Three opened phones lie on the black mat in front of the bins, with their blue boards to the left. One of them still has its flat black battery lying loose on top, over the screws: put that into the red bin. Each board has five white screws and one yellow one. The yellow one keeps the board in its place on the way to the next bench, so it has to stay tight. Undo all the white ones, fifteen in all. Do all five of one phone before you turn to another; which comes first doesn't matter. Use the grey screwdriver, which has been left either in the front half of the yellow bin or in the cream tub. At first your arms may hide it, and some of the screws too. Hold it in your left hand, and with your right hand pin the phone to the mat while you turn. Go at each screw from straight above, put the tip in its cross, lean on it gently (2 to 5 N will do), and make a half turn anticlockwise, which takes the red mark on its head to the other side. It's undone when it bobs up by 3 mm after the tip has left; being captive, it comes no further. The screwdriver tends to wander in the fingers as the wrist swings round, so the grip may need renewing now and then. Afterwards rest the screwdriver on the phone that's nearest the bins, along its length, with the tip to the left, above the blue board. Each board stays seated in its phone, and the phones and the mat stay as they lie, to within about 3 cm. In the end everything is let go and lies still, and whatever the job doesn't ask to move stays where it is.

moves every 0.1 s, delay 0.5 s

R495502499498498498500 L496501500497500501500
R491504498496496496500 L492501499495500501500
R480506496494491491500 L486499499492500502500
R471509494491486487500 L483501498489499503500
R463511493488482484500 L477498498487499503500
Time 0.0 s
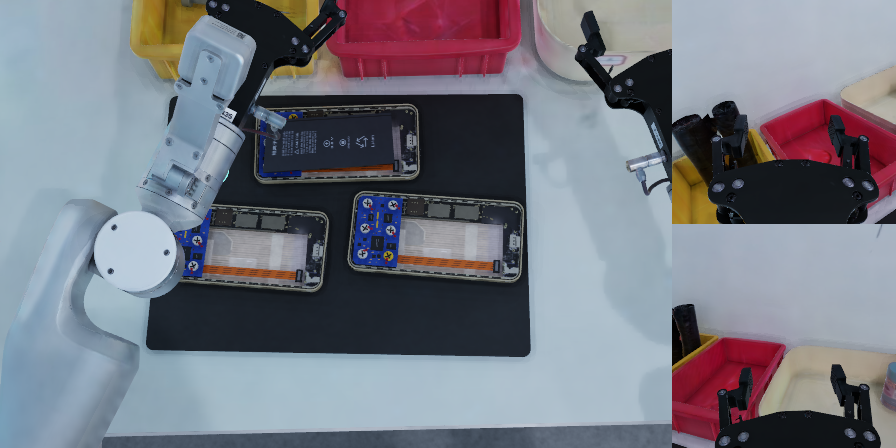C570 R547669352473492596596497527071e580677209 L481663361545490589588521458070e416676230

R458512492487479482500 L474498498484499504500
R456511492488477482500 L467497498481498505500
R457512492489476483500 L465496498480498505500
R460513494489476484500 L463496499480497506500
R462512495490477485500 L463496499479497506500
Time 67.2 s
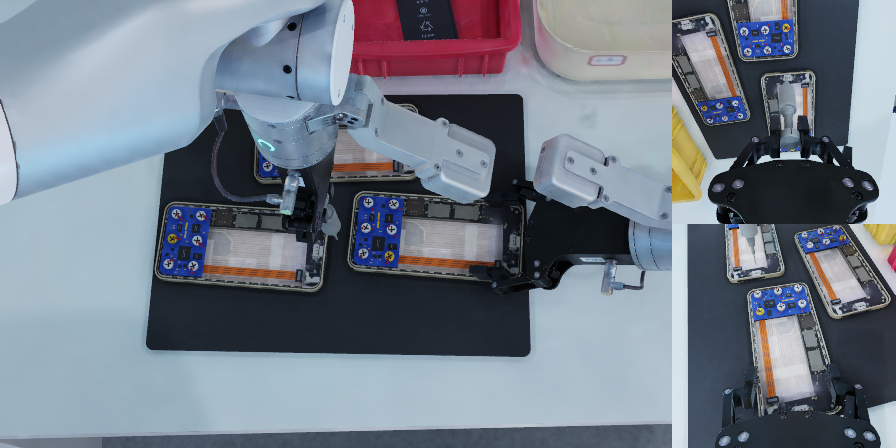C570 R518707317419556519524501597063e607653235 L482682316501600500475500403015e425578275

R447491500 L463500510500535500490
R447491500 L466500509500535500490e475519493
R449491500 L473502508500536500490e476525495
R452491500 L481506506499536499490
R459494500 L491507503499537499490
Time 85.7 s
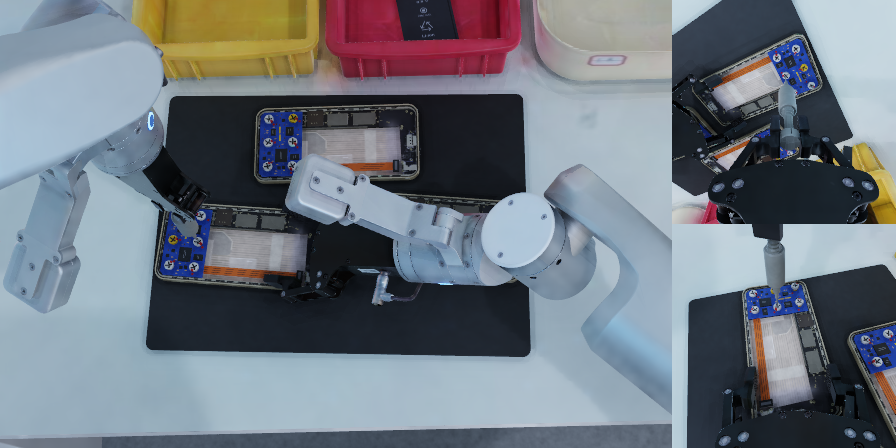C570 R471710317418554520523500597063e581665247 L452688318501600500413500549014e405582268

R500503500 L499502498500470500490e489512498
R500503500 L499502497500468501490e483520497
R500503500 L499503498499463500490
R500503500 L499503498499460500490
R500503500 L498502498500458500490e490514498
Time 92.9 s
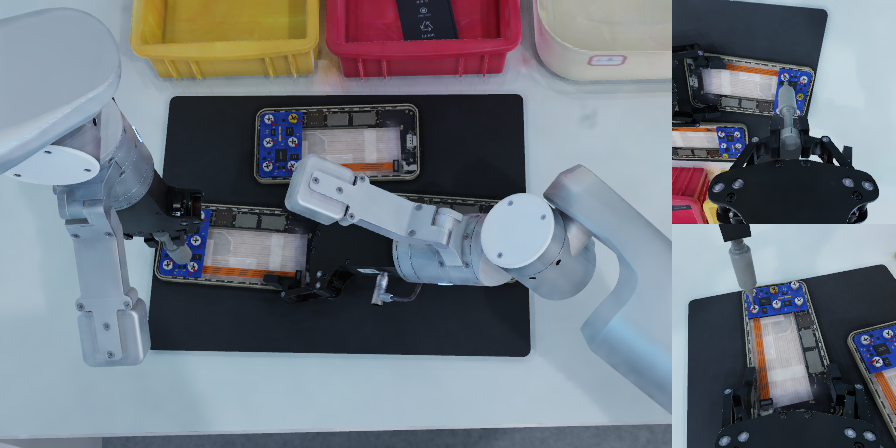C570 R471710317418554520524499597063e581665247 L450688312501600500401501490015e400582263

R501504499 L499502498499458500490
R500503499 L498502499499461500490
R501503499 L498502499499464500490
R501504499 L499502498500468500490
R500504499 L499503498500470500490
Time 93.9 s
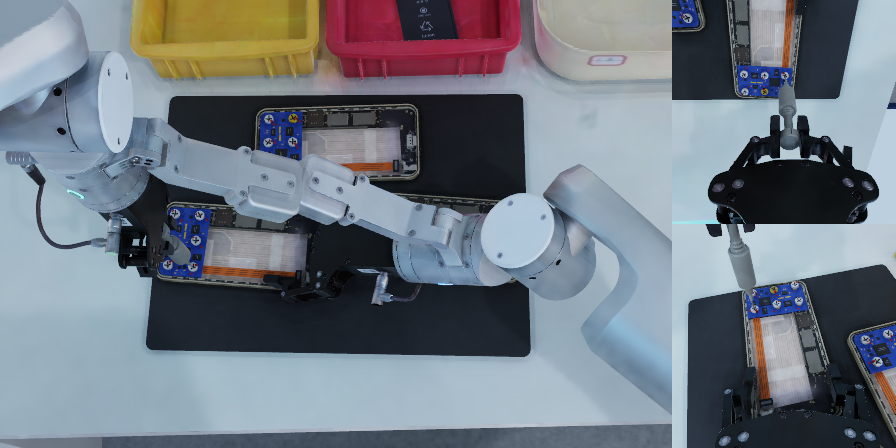C570 R471710317418554520524499597063e581665247 L450688311501600501506501400014e394593263

R500504499 L499502499500481500490e511475503
R501504499 L497502499499481501490e510479503
R501504499 L497501499499481501490
R501503499 L498501499499484501490
R501503499 L499502500499486501490
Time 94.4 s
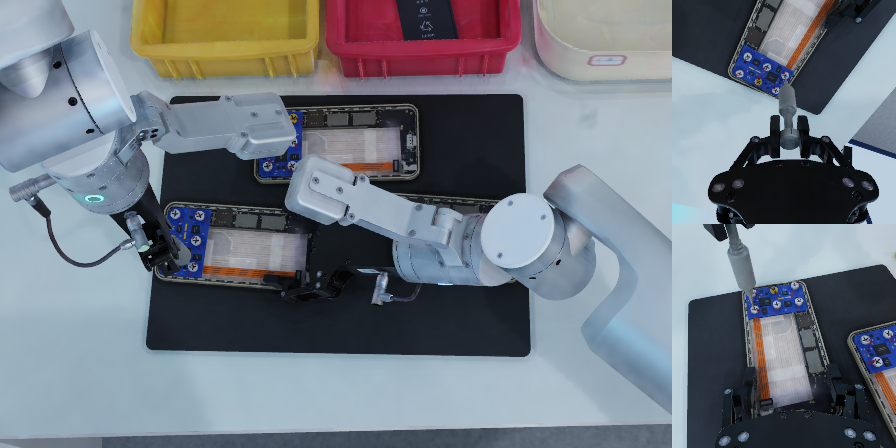C570 R471710317418554520524499597063e581665247 L450688311501600501543500410014e393597263

R501502499 L499493500500493501490e509480500
R501500499 L499484499e508477496
L497488500500521501490
L497496501500541500490
L496500498499552500490
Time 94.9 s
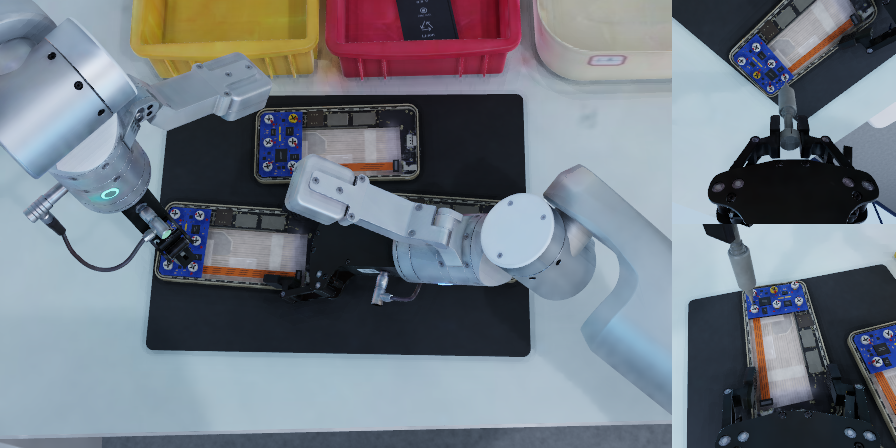C570 R471710317418554520524499597063e581665247 L451688311501600501571500429015e396590264

L492500496499562502490e510479497
L485499493498568505490e506482495
L481500490497570506490e501491495
L480501491498567507490
L483501495499559505490
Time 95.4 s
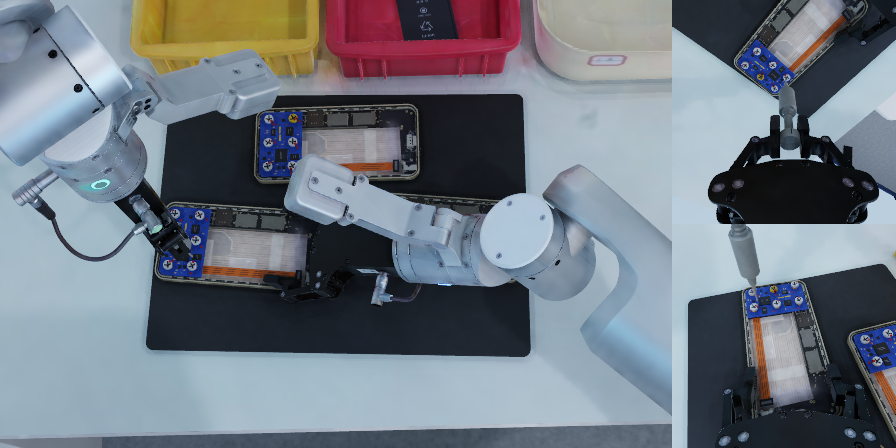C570 R471710317418554520524499597063e581665247 L452685313503600503555501417015e398585263

L489500499499550502490e486516495
L492499501500545500490e481524496
L498501501500545498490
L498500501500545500490
L498501501500545500490e492516500
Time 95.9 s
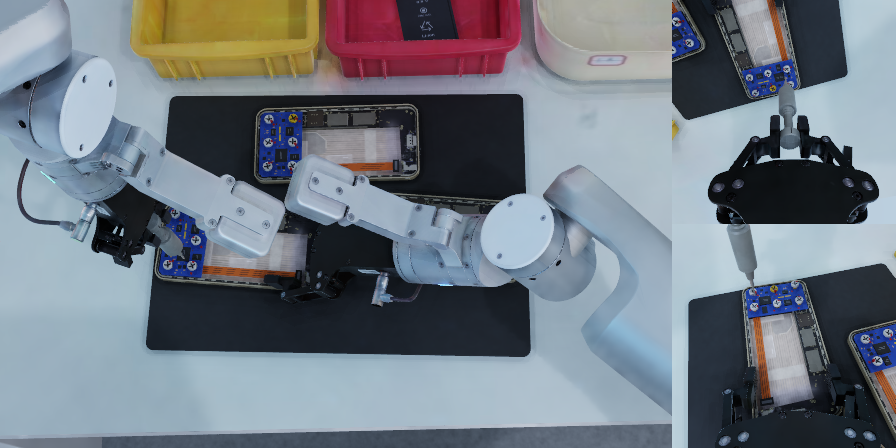C570 R471710316418554520524499597063e581665247 L448685312501600501456501410014e399580261

L499502501500545500490e490523501
L502504500499545499490
L503503500499546499490
L502503499499546499490
L503504499499545498490
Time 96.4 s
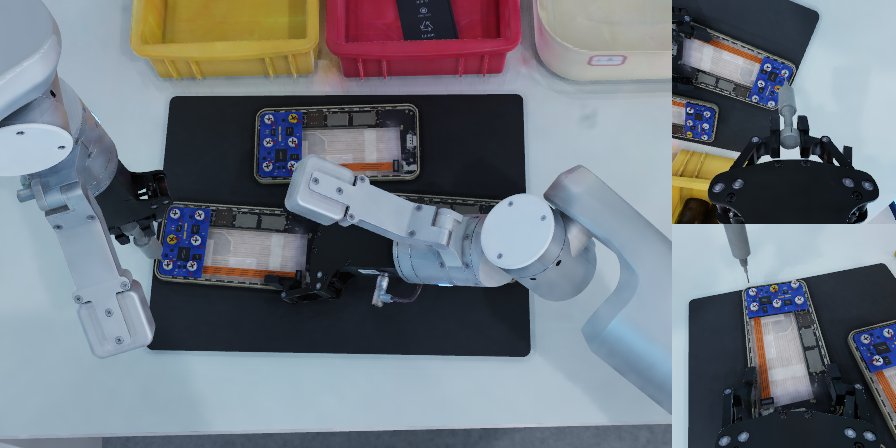C570 R471710316418554520524500597063e581665247 L445685312499600500402499480014e394585260

L498501497499533501490e509481502
L495500494497523502490e506487501
L495500494497512502490e504493501
L498500498
hold
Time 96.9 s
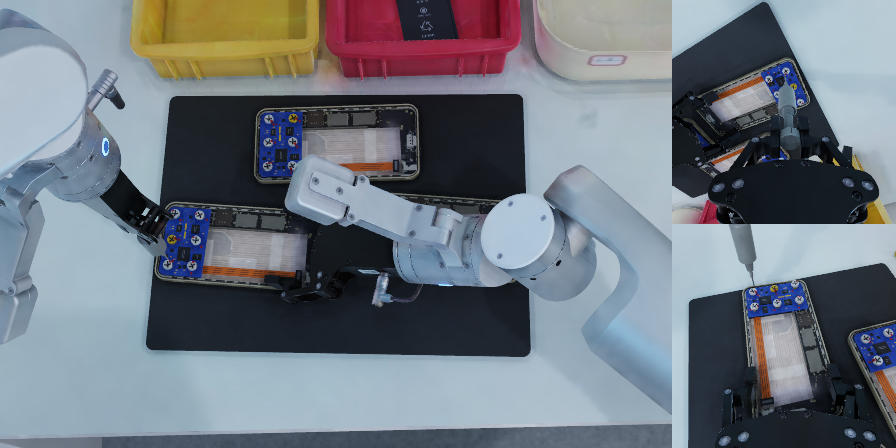C570 R471710316418554520524500597063e581665247 L446686313501600501416500555014e392593260

hold
R500501500 L499502500
R500502500 L499504500
R500503500 L500505499e506491502
R500503500 L500506499e507489502
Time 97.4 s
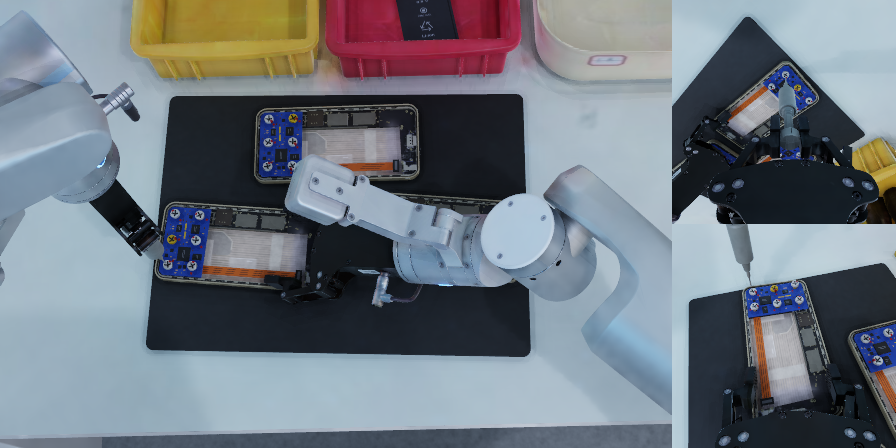C570 R471710316418554520524500597063e581665247 L445686312500600499432500573014e394588261

R500503500 L498504500
R500503500 L500504500
R500503500 L499503499500493500490
R500503500 L498502498500486500490
R500503500 L498502498500483500490
R500503500 L498502498500482500490
R500503500 L498502498499482501490
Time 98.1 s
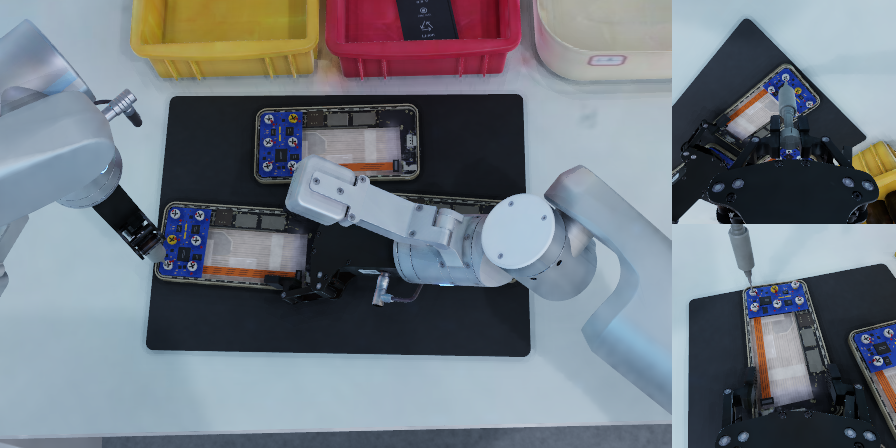C570 R471710316418554520524500597063e581665247 L445688312500600500432500573014e396586262

R500503500 L498502498499481501490
R500503500 L498502498499479501490e498502499
R500503500 L498502498500478500490e493508498
R500503500 L499503498500477500490
R500503500 L499502498499475500490
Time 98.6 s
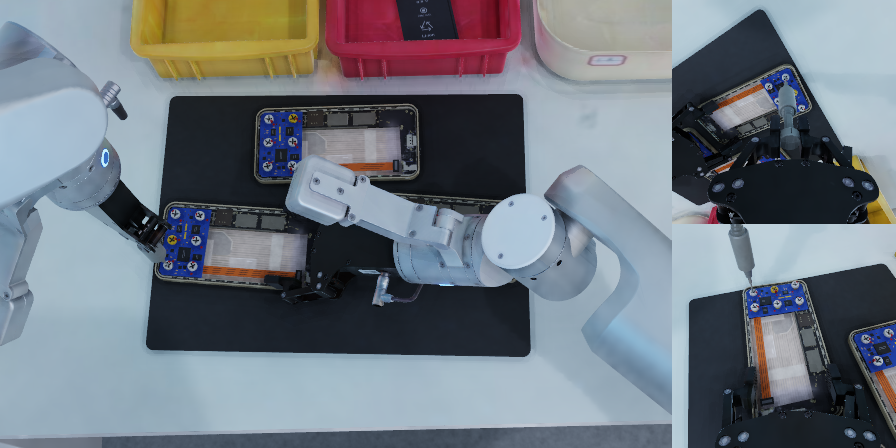C570 R471710316418554520524500597063e581665247 L445688312501600500413500549015e397584261

R500503500 L499502498499471500490e493509498
R500503500 L499502498500468500490e488517497
R500503500 L499503498500464500490
R500503500 L499502499499461500490
R500503500 L498502499499459500490e491515498
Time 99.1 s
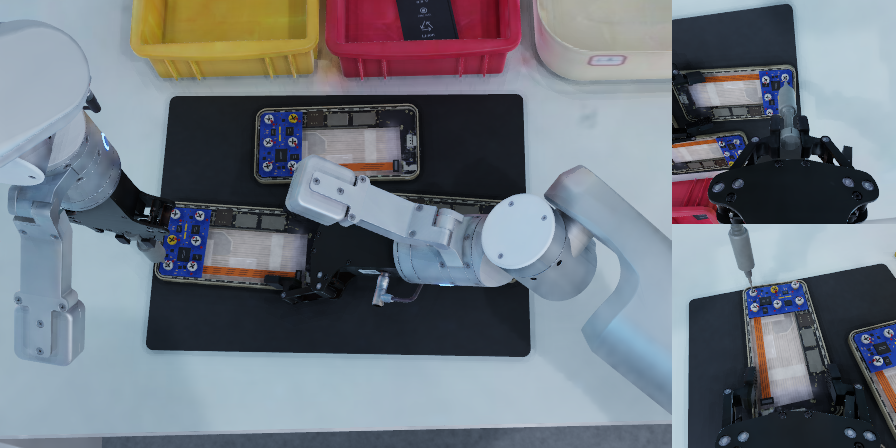C570 R471710316418554520524500597063e581665247 L445688312500600500401500512015e397583261

R500503500 L498502499500458500490e490518498
R500503500 L499503498499458500490
R500503500 L499502499499458500490
R500503500 L498502499500460500490
R500503500 L498502498500462500490
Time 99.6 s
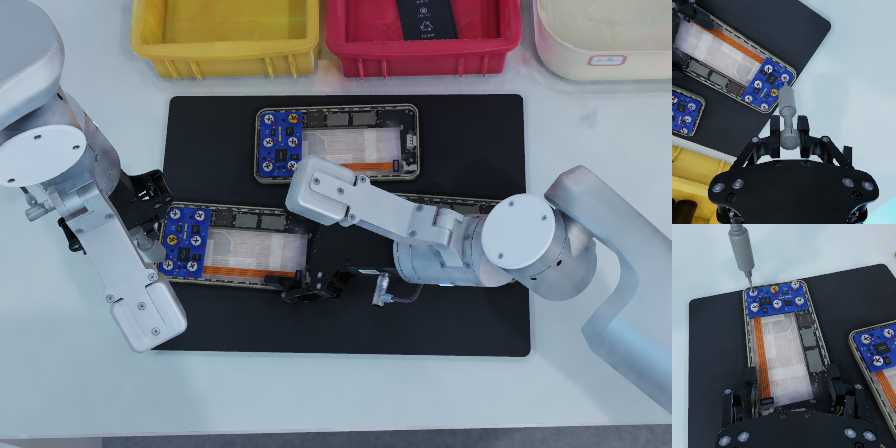C570 R471710316418554520524500597063e581665247 L444688312501600500415501447015e395586260

R500503500 L499502499499466500490
R500503500 L499502499499470500490
R500503500 L499502499500473500490e495516500
R500503500 L499502498500475500490e494517499
R500503500 L499503498500476500490
